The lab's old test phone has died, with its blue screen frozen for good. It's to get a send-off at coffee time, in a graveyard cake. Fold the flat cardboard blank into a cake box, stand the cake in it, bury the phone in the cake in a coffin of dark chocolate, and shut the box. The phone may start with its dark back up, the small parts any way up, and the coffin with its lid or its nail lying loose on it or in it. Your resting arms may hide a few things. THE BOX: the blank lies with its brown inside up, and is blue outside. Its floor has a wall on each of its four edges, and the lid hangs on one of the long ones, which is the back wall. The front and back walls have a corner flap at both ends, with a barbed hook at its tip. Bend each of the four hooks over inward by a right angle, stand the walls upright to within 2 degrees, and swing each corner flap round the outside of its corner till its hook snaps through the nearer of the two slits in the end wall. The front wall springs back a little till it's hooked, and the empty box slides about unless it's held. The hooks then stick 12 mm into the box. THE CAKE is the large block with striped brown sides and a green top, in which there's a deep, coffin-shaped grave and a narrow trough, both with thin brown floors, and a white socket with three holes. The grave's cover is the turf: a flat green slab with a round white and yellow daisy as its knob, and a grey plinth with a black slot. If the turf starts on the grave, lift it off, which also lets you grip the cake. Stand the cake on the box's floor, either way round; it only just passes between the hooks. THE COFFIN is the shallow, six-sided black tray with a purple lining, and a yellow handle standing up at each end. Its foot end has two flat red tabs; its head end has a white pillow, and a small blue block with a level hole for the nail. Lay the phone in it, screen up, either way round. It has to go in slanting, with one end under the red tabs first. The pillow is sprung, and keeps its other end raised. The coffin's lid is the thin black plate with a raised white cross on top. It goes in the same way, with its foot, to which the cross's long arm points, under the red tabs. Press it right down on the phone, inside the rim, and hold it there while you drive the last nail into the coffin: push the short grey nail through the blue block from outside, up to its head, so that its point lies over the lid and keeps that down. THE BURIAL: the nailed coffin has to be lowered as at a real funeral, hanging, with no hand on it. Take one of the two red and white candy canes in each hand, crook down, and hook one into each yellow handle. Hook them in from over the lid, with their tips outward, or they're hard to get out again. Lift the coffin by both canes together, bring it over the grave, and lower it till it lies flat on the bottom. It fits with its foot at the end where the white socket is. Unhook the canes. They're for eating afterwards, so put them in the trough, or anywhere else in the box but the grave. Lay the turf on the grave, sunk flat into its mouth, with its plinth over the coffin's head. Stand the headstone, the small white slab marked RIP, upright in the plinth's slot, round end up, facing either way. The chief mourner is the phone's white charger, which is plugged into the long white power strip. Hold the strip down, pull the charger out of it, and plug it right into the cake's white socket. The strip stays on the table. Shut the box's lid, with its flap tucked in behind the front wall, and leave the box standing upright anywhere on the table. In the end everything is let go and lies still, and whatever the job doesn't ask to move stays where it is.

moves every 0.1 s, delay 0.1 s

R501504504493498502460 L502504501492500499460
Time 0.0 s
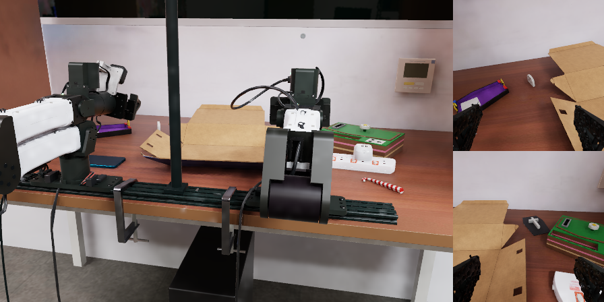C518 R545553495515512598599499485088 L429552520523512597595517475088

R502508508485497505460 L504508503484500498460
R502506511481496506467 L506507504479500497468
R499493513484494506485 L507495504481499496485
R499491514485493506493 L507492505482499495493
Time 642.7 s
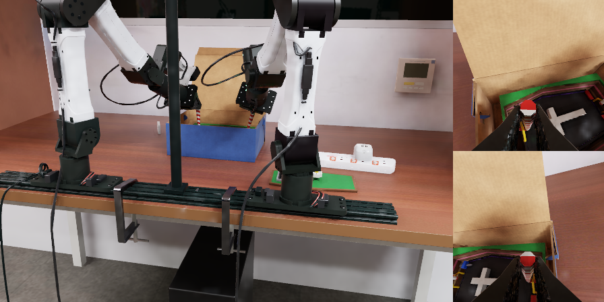C518 R520562538504549587595526481011 L479563549551548571584491446012

R499507498 L499509497
R499507497 L499509497
R499507497 L499509497
R499507497 L499509497
R499506498 L499509497
R499506498 L499509497
R499505498 L499508497
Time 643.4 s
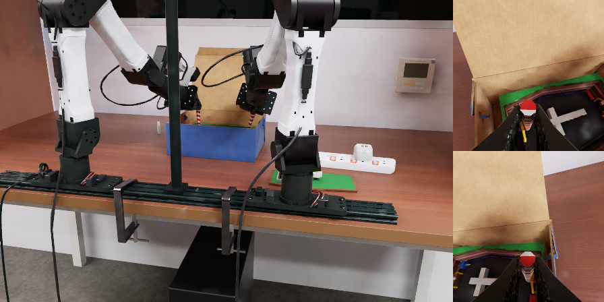C518 R521562538504549587595526481011 L479563549551549571584492446012

R498505498 L499505498
R498505498 L500503499
R499505498 L500502499
R499505498 L500502499
R498505498
R498505498 L500502499
R499505498 L500502499
R499505498
R499505498 L500502499
R499505498
R498505498
R498505498
R497506498 L502502498
R496506498 L503502498
R493506498 L505502497
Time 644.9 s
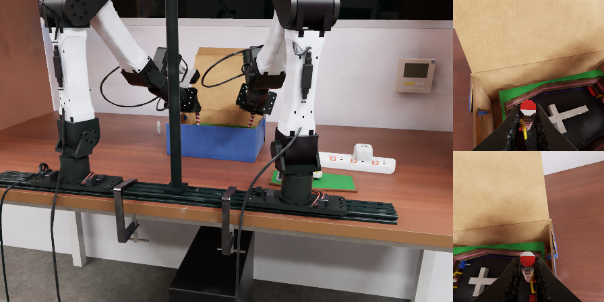C518 R521562538504549587595526481011 L478565548550550570584492446012

R490505498 L506502497
R490504499 L508501496
R488502500 L508499496
R489500501 L506499497
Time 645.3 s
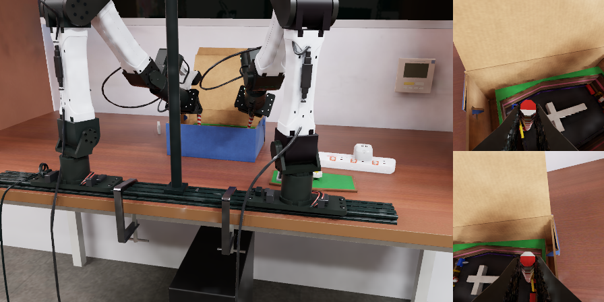C518 R519564538505550586595524481011 L480566547550551570584492446012

R489498501 L507499497
R487497502 L507498497500497499490
R487497503 L507498498
R489497503 L505498500500498498490
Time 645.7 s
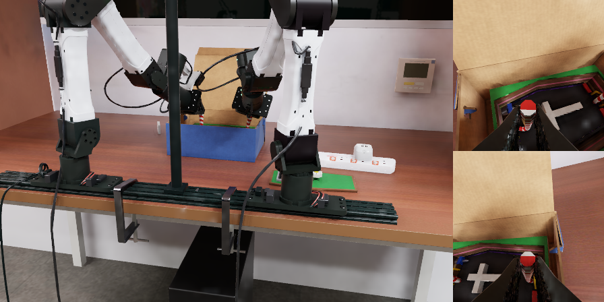C518 R518565537506550586595523480011 L482566546550551570583494445012

R492495504 L502498501500498498490
R493495504 L502498501
R493495504 L502498501
R493495504 L502498501
R493495504 L502498501
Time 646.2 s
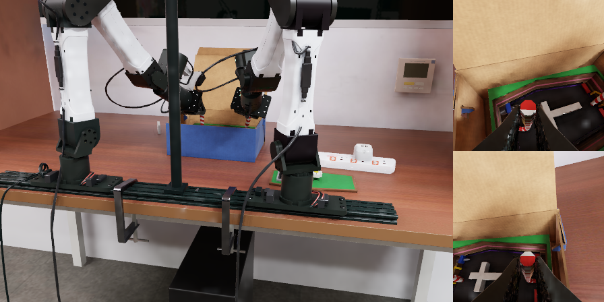C518 R517565537506551586595523480011 L482566546550551570584494446012

R493495504 L502498501
R494495504 L502498501
R495494503 L502498500
R497495503 L502498500
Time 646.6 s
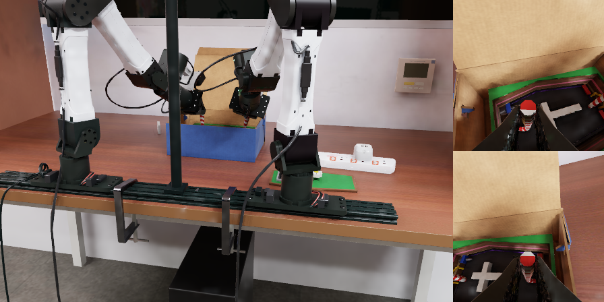C518 R516565537505551586595524480011 L482566546549551571584493447012

R498495502 L502498500
R499495502 L502498500
R499495502 L502498500
R498494502 L502498500
R498494502 L502498501
R499495502 L501499501
R499495502 L501499501
R499495502
R499495502 L501498501
R499495502 L501498501
R499495502
R499495502
R499496501
R500498501
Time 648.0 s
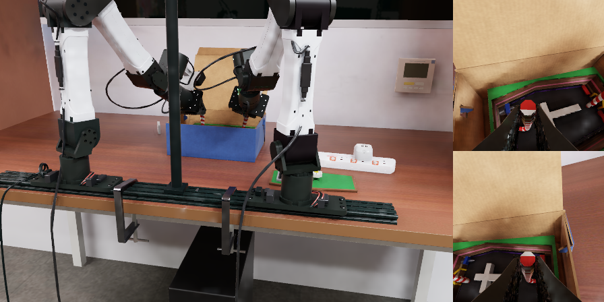C518 R515564538505550586595525480011 L482566546549551571584492447012

R500498500 L501498501
L501498501
L501498501
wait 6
R498496501 L503498500
R495494501 L505497499
R495490502 L506493499
R497487502 L505491499
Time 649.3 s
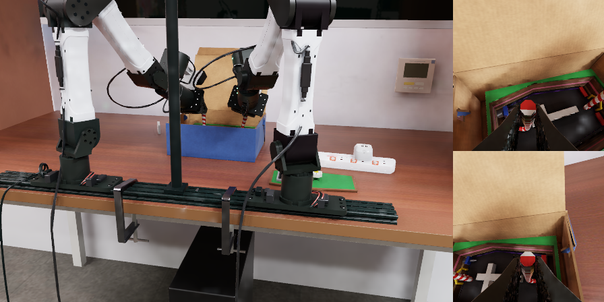C518 R514564538504551586595525481011 L484565546550550571584492446012

R499483502 L503487500
R499480502 L502483501
R498477503503501501490 L501479502
R498477503503500500490 L501475502503498498490
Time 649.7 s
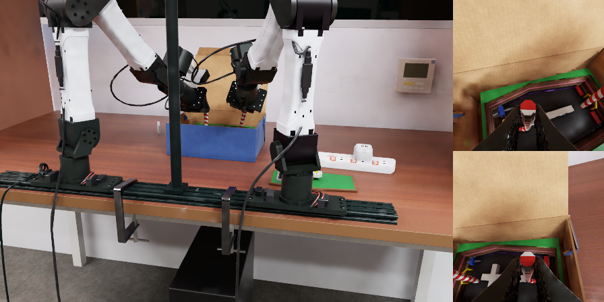C518 R514560539504552585595524480011 L485564546549553569584492446012

R499472501 L499464501503498498490
R501466499 L498456500503498498490
R501460499503500501490 L498449501505498497490
R501457500504500501490 L498447501506499496490
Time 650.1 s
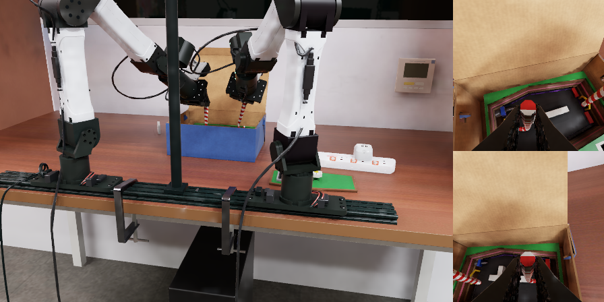C518 R514554539505553585595524480011 L485558546549555568584492446012

R501459500504500501490 L497450499504499497490
R501461499503500501490 L497452499504499498490
R501473499 L498463500504499498490
R500483500 L498474500504499497490
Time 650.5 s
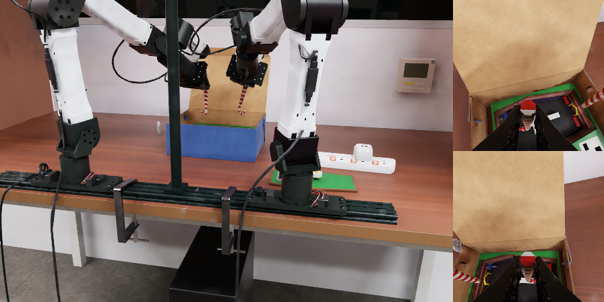C518 R514542538504551586595525480011 L485546546549553569584492447012

R500493500 L497486499503499498490
R501497500 L496490498
R501497500 L496490498
R500496500 L496490498
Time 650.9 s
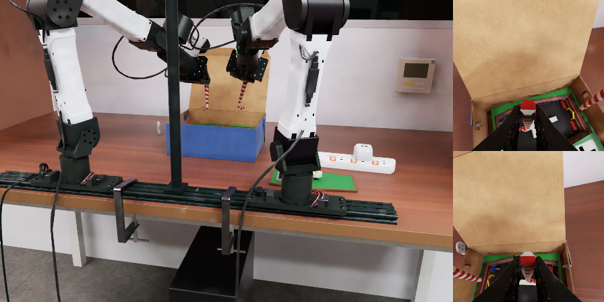C518 R514540538504551586595525481011 L486543546550552570584492446012

R500497500 L496490498
R500497500 L496490498
R501497500 L496492498
R501497500 L497497499
R500497500 L498501499
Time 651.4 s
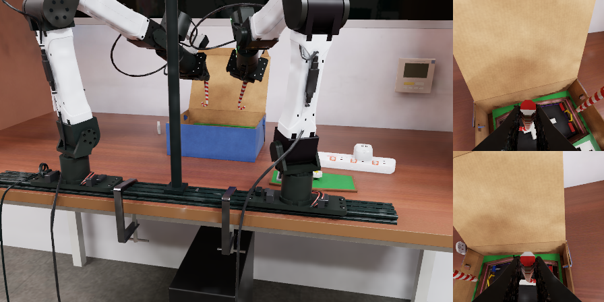C518 R514540538504551586595525481011 L485540546550549571584491446012

R500497500 L498503499
R501497500 L498504499
R500497500 L498503499
R500497500 L499504499
R501497500 L498503499
R501497500 L498504499
R500497500 L499503499
R500497500 L499504499
R505494495498494496490 L499507495497505506490
R509491490494488493490 L500511491495511511490
R510487487493482491490 L503508489495516513490
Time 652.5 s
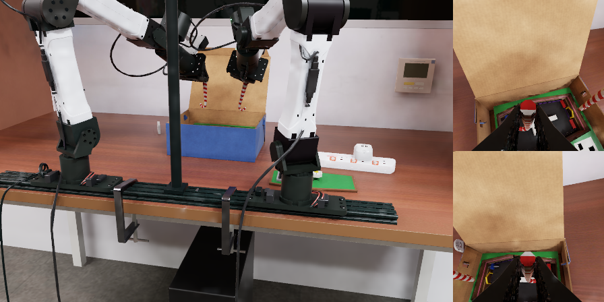C518 R514541537504554584596522481011 L484542544549554569584493446012

R510482488495478491490 L507503490497521513490
R508487487494475491490 L507506491497522514490
R506492486493474490490 L506511491496522515490
R505495486493473490490 L507515490495523516490
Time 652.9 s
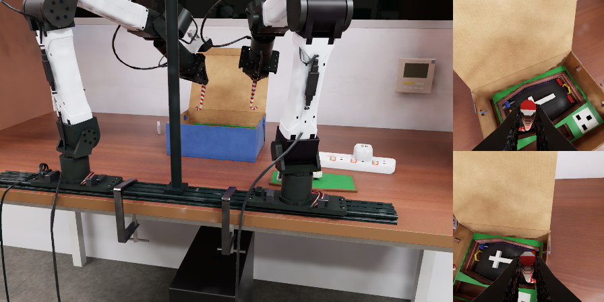C518 R521538532497563577599512494011 L485543539551565556574500433012

R504495486494472490490 L506516491495523516490
R505496486495472490490 L506514492496523515490
R505497487495472491490 L505514492496523514490
R505499487494472491490 L505514492495523514490
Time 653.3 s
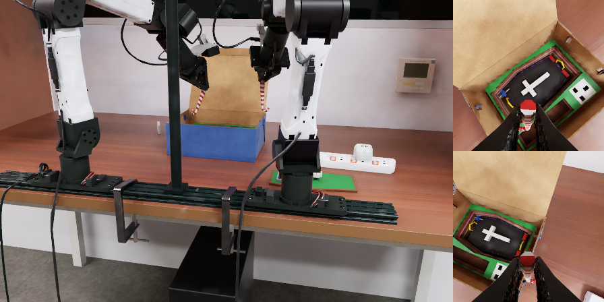C518 R526539525487574566598502518011 L485547534548579538556507417012

R505502488494472491490 L505514492495523514490
R506507489493472491490 L506515492495523514490
R507510489492473490490 L506515491495523514490
R508510489493473491490 L506516491495523514490
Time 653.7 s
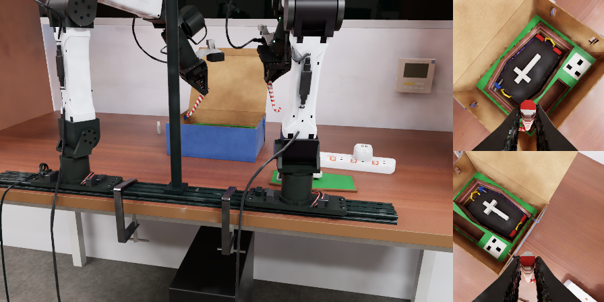C518 R529539520481582554593497537011 L485550531541588525540508409012

R508510490493473491490 L507516490494523514490
R510512489493473491490 L508516488494524514490
R510513490493473491490 L508516489494523514490
R511515489493474492490 L506517490494523514490
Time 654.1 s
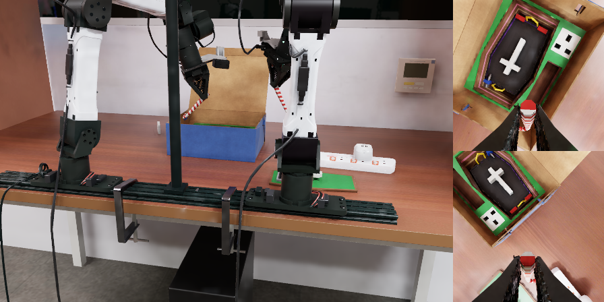C518 R534542514480591537580493560011 L485553526528596509517504401012

R511516489493474492490 L505518491495523514490
R512518489493475492490 L504515495497517510490
R512518491493478492490 L503512499498511506490
R511516493494481493490 L502509501499506503490
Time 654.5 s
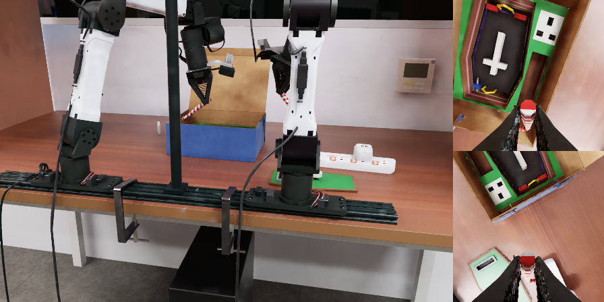C518 R537546510480595524564494577011 L486555524519598502500502400012

R510515494495485494490 L502509501499504502490
R509513495496488496490 L501510499498503502490
R508513495496490497490 L500510499497503503490
R507514495495491497490 L500510498497503502490
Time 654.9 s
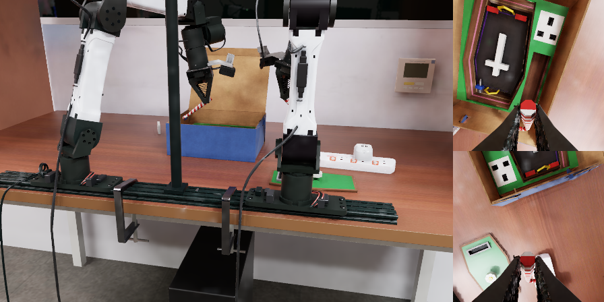C518 R540549509484597519554492584011 L486555524519598502499503400012

R507515494495491498490 L501510499498503502490
R506515493495492498490 L501510499497502502490
R505514493495493499490 L500511498497502502490
R503513494495495500490 L501510498497502502490
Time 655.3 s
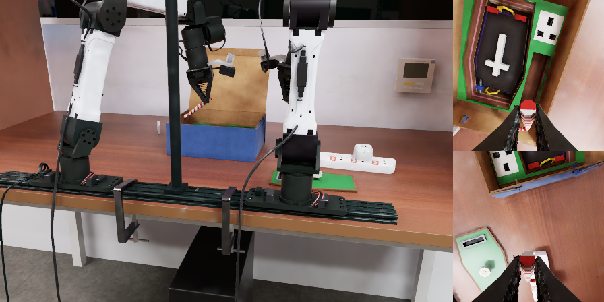C518 R541550508486597517548492587011 L486555524519598502498503400012

R502513494495497500490 L500510498497502502490
R502512495495498501490 L501511498497502502490
R502511495495498501490 L500510498497502502490
R501511495496498502490 L500511498497502502490
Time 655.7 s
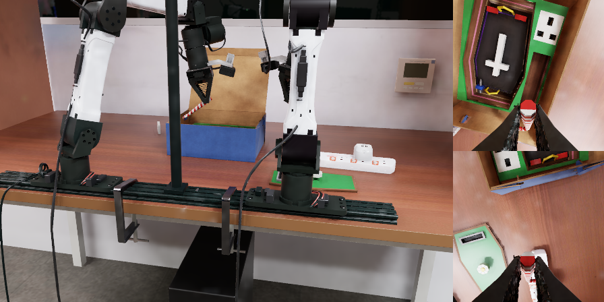C518 R542551508487598515546492588011 L486555524519598502498503400012

R501510496496499502490 L501511498497502502490
R501510496496499502490 L501510498497502502490
R500510496496499502490 L500511498497502502490
R501510496497499502490 L500511498497502502490
R501510496497499502490 L501510498497502502490
R500510495496499502490 L500510498497502502490
R500510495496499502490 L500511498497502502490
R500510495496499502490 L501511498497502502490
R500510495496499502490 L500511498497502502490
R500510495496499502490 L500510498497502502490
R500510496496499502490 L500510498497502502490
R500510496496499502490 L501510498497502502490
R500509496497499502490 L501511498497502502490
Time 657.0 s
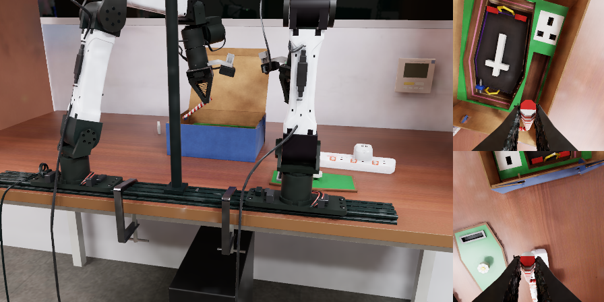C518 R542551507487598515546493589011 L486555524519598502498503400012

R500508496497499502490 L500510498497502502490
R500508495497499502490 L500510498497502502490
R499508496497499502490 L501511498497502502490
R499508496497500502490 L500511498497502502490
